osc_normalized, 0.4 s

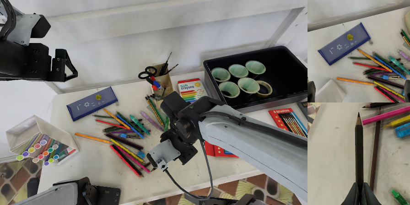R 146 -24 72, -25 28 -93, 73 69 1, 7. L 271 280 321, 48 1 -88, 3 -100 0, 98. Camera 58 -1 567, 51 9 -86, 10 -99 -4

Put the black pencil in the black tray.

[0.029, -0.033, 0.008, -0.001, -0.001, -0.032, 1.00, 0.000, 0.000, 0.000, 0.000, 0.000, 0.000, -1.00]
